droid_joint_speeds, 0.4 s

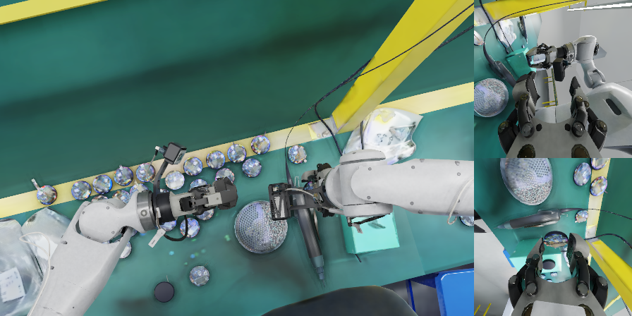R joints 1 -35 -19 -121 -27 -8 61, 320 -152 140, 11 17 -98, 99 -14 9, 45. L joints 54 -53 -32 -78 -46 -34 -58, 347 17 227, -5 -100 8, -16 9 98, 62. Camera 235 35 1176, 18 -5 -98, -24 -97 0

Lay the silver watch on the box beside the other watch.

[-0.05, 0.29, 0.08, -0.32, -0.12, 0.16, -0.43, 0.76, 0.00, 0.00, 0.00, -0.01, 0.01, 0.00, 0.02, 0.49]
